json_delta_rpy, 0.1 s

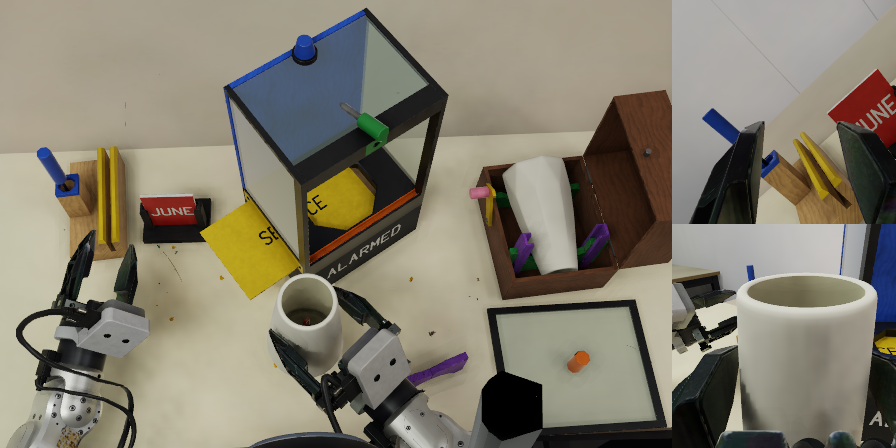R 248 7 151, 76 65 -1, 65 -76 -3, 67. L 345 210 115, 96 -22 14, -6 -72 -69, 39. Camera -9 2 875, 44 -4 -90, -5 -100 1

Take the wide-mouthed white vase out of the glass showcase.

{"right": {"position": {"x": -2.9, "y": 10.5, "z": -5.2}, "grip": 0.32}, "left": {"position": {"x": 3.0, "y": 3.3, "z": 0.9}, "rotation": {"roll": -2.2, "pitch": 0.4, "yaw": 0.5}}}
